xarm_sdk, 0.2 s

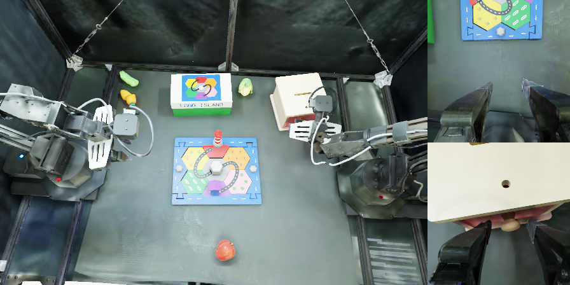R 189 -266 63, 72 4 -69, 4 -100 -2, 43. L 0 249 210, 8 -41 -91, -99 -10 -4, 36. Camera -271 19 890, 41 1 -91, 5 -100 1
right.set_servo_cartesian([189.5, -266.1, 63.0, -178.6, -46.1, 1.2])
right.set_gripper_position(611)
left.set_servo_cartesian([0.3, 248.7, 210.4, -177.6, -24.3, -85.4])
left.set_gripper_position(507)

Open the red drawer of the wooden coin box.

right.set_servo_cartesian([191.5, -268.2, 59.1, -179.3, -45.8, 1.8])
right.set_gripper_position(622)
left.set_servo_cartesian([0.5, 248.8, 210.2, -177.6, -24.3, -85.3])
left.set_gripper_position(525)
